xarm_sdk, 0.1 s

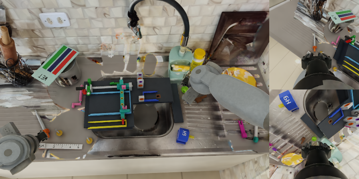R 599 -329 90, 41 -5 -91, 62 75 24, 39. L 388 315 82, 42 12 -90, 54 -83 15, 23. Camera 126 -62 952, 48 -2 -88, -4 -100 0
right.set_servo_cartesian([598.8, -328.5, 90.1, 165.5, 20.0, 135.6])
right.set_gripper_position(322)
left.set_servo_cartesian([387.8, 315.3, 82.1, 170.9, -24.0, 37.2])
left.set_gripper_position(192)

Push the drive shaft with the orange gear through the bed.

right.set_servo_cartesian([598.3, -330.1, 89.4, 165.6, 20.1, 135.6])
right.set_gripper_position(315)
left.set_servo_cartesian([390.1, 316.5, 75.8, 170.8, -24.0, 37.2])
left.set_gripper_position(199)
